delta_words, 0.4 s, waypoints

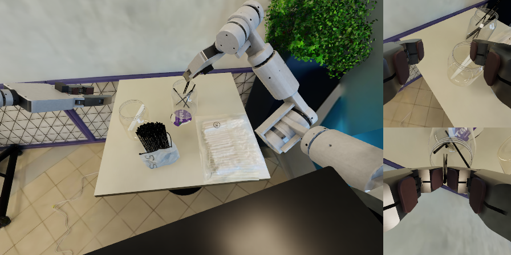R -7 557 732, -36 80 48, -77 3 -64, 17. L -392 537 583, 43 59 68, 84 1 -54, 100. Base. Head -19 55. Camera 820, 0 80 60, 100 0 0

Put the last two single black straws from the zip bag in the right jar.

R left 23 down 59 away 23 tipnear 4 cw 4 tipright 5 open 1 L right 0 tipaway 0 close 1 B500500500 E500499
